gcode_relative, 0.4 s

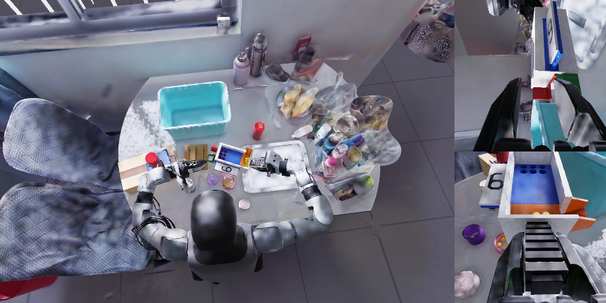R 284 -145 164, 31 88 -37, 94 -35 -3, 22. L 285 51 202, 23 -96 -16, -4 16 -99, 31. Camera -21 -20 1068, 37 -2 -93, -8 -100 -1

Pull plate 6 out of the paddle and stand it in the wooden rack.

T1 G91 G1 X0.3 Y-0.2 Z0.2 A0.0 B0.0 C0.0 S0.0
T2 G91 G1 X-6.2 Y-7.8 Z-6.1 A-0.3 B-1.7 C0.7 S31.9
